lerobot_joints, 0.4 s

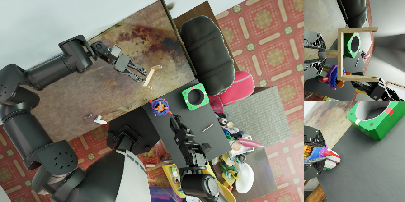R joints 95 -123 -86 -140 146 -49 -24, 370 -30 116, 21 52 -82, -91 -21 -37, 22. L joints -20 76 -34 -97 60 5 -59, 430 232 147, 18 -91 -36, -95 -26 17, 18. Camera 416 173 819, -8 -7 -99, 66 -75 0
{"right_j1.pos": 94.6, "right_j2.pos": -123.5, "right_j3.pos": -86.3, "right_j4.pos": -139.9, "right_j5.pos": 145.8, "right_j6.pos": -49.3, "right_j7.pos": -24.0, "right_grip.pos": 24, "left_j1.pos": -20.4, "left_j2.pos": 76.0, "left_j3.pos": -34.4, "left_j4.pos": -97.2, "left_j5.pos": 59.7, "left_j6.pos": 5.0, "left_j7.pos": -59.0, "left_grip.pos": 19}

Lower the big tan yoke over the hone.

{"right_j1.pos": 94.6, "right_j2.pos": -123.5, "right_j3.pos": -86.3, "right_j4.pos": -139.9, "right_j5.pos": 145.8, "right_j6.pos": -49.3, "right_j7.pos": -24.0, "right_grip.pos": 25, "left_j1.pos": -34.1, "left_j2.pos": 61.8, "left_j3.pos": -44.1, "left_j4.pos": -92.4, "left_j5.pos": 49.2, "left_j6.pos": -3.7, "left_j7.pos": -72.1, "left_grip.pos": 0}
